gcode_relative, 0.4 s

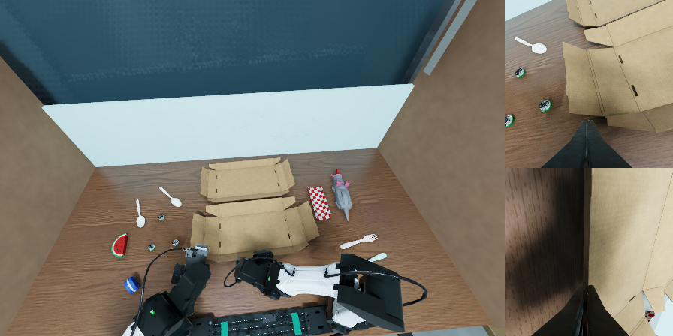R 212 -30 47, 67 2 -74, 74 2 67, 2. L 194 197 148, 82 4 -57, -16 -94 -30, 0. Camera -45 9 872, 65 -4 -76, -8 -100 -2

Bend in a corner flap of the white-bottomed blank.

T1 G91 G1 X-5.3 Y-19.2 Z10.5 A-0.8 B13.5 C5.3 S0.0
T2 G91 G1 X-20.1 Y-24.8 Z-10.9 A-3.3 B14.6 C4.1 S0.0
